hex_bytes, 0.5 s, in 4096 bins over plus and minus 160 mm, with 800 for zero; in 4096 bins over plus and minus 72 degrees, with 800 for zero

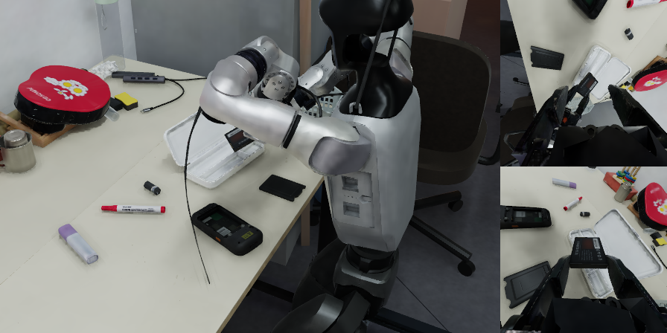R 10 721 1168, -80 56 -23, -44 -27 86, 50. L 8 656 1065, -31 88 35, -93 -36 10, 61. Camera 828, 0 58 82, 100 0 0

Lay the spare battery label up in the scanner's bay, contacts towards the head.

8557A774797F84166B8816CE78E86D88B714931408
